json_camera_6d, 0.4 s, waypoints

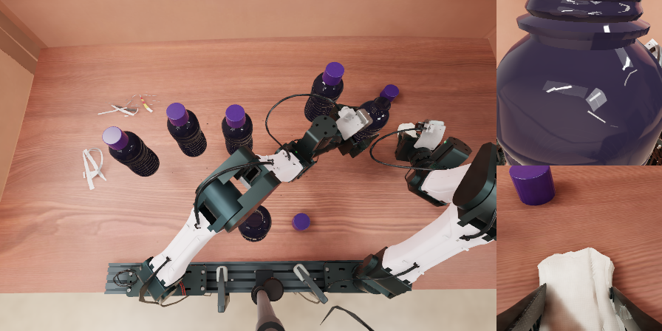R 486 -89 831, 13 -65 75, 99 15 -4, 45. L 313 -114 742, 89 -38 25, 44 85 -28, 91. Camera 787, -2 -31 -95
{"right": {"position": [0.486, -0.089, 0.831], "rotation": [0.083, -0.749, -0.657, 0.988, 0.146, -0.041], "gripper": 0.045}, "left": {"position": [0.313, -0.114, 0.742], "rotation": [0.101, -0.361, -0.927, 0.443, 0.851, -0.283], "gripper": 0.091}}

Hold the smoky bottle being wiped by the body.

{"right": {"position": [0.479, -0.110, 0.757], "rotation": [0.067, -0.728, -0.682, 0.987, 0.146, -0.059], "gripper": 0.039}, "left": {"position": [0.315, -0.102, 0.773], "rotation": [0.133, -0.392, -0.910, 0.450, 0.842, -0.297], "gripper": 0.091}}
